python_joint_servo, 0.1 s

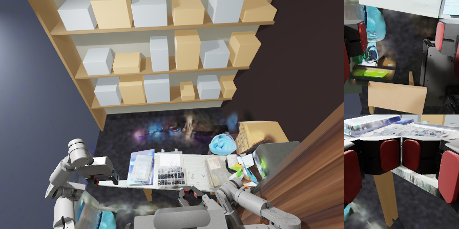R joints -50 112 70 104 -10 -135 -8, 323 -51 54, 78 58 -23, 58 -81 -6, 2. L joints -148 -62 126 -112 -73 133 -65, 376 428 144, -1 0 -100, -4 -100 0, 106. Camera -47 22 1266, 65 -3 -76, -7 -100 -2
right.servo_j([-0.872, 1.954, 1.227, 1.817, -0.170, -2.364, -0.143])
right.gripper.move(0.002)
left.servo_j([-2.584, -1.090, 2.200, -1.963, -1.266, 2.326, -1.130])
left.gripper.move(0.106)

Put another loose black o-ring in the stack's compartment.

right.servo_j([-1.017, 1.963, 1.323, 1.604, -0.102, -2.373, -0.199])
